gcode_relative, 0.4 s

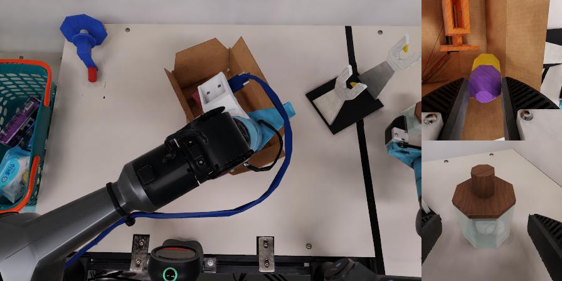R 326 -510 55, 87 -29 -39, -32 -95 0, 92. L 273 -106 178, 34 -31 -89, 37 -82 43, 33. Camera 110 -32 700, 27 1 -96, 1 -100 -1

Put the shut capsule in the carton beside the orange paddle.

T1 G91 G1 X24.7 Y-10.0 Z-11.2 A-0.2 B-0.3 C-0.3 S92.5
T2 G91 G1 X-0.1 Y0.1 Z-38.6 A0.7 B0.5 C-0.1 S0.0
